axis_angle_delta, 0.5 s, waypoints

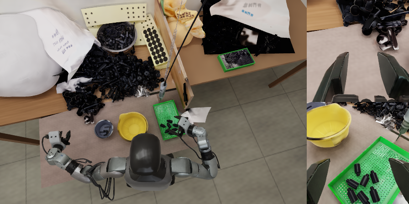R 227 -131 159, 40 78 -47, 87 -49 -7, 80. L 173 477 143, 82 7 -57, 8 -100 0, 39. Camera 18 -8 1108, 34 -1 -94, 1 -100 1

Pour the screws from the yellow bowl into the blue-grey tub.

right position: -0.8 -3.8 0.4; rotation: -0.68 -0.55 -0.48 1.3; gripper: 8.1
left position: -0.1 0.0 0.0; gripper: 4.0
